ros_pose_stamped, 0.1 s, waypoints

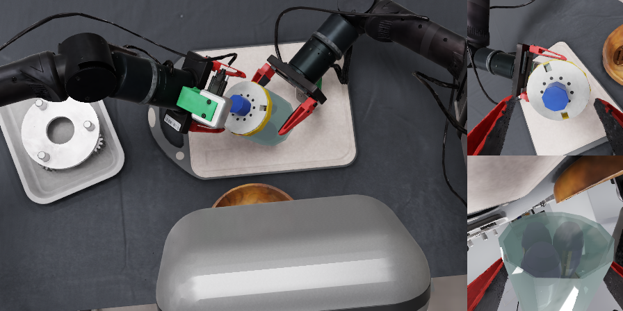R 379 -40 112, -65 74 -19, -74 -55 40, 86. L 381 22 195, -10 -73 -68, -80 46 -38, 80. Camera 154 39 1038, 17 -2 -99, -12 -99 0
right_pose: {position: {x: 0.3794, y: -0.0402, z: 0.1120}, orientation: {x: -0.623, y: 0.454, z: 0.622, w: 0.136}}
right_gripper: {position: 0.0856}
left_pose: {position: {x: 0.3814, y: 0.0224, z: 0.1954}, orientation: {x: 0.396, y: -0.826, z: 0.335, w: 0.219}}
left_gripper: {position: 0.0799}

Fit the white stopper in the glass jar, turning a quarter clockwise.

right_pose: {position: {x: 0.3813, y: -0.0417, z: 0.1200}, orientation: {x: -0.424, y: 0.607, z: 0.665, w: 0.102}}
right_gripper: {position: 0.0599}
left_pose: {position: {x: 0.4068, y: 0.0644, z: 0.1857}, orientation: {x: 0.280, y: -0.815, z: 0.459, w: 0.215}}
left_gripper: {position: 0.0859}
